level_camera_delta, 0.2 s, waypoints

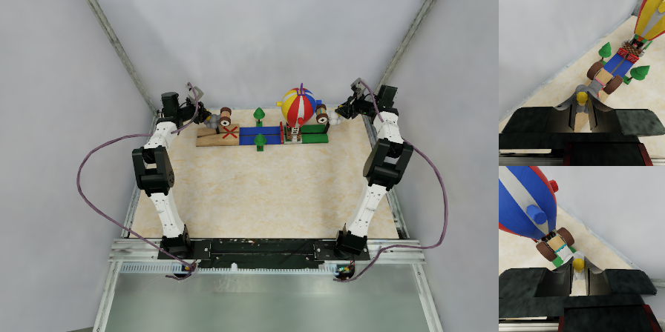R 371 787 731, -68 31 66, 70 0 72, 20. L -217 786 725, 69 31 65, 69 -1 -72, 20. Camera 972, -3 87 49, 100 4 0

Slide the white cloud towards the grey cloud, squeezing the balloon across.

R500500500500500500493 L533499501502496500493
